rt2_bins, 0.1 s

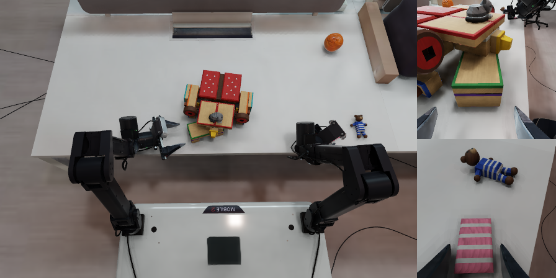R 305 -416 10, 39 -77 -50, -89 -45 0, 53. L 314 157 41, 26 -93 -26, -96 -27 1, 82. Camera -42 57 907, 36 -1 -93, -1 -100 1

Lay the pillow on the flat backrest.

0 128 128 128 128 128 128 100 128 128 128 128 128 128 16
